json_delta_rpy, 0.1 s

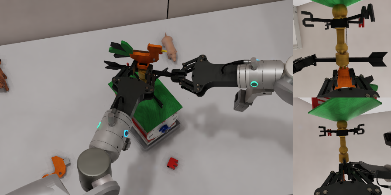R 548 -82 296, 30 89 -34, -95 32 -1, 8. L 563 -10 326, 86 -45 -24, 46 89 -4, 26. Camera 183 39 1065, 39 -6 -92, -15 -99 0

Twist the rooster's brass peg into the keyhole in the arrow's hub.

{"right": {"position": {"x": -0.1, "y": -1.0, "z": -0.1}, "grip": 0.29}, "left": {"position": {"x": -0.3, "y": 0.0, "z": -0.3}, "grip": 0.54}}
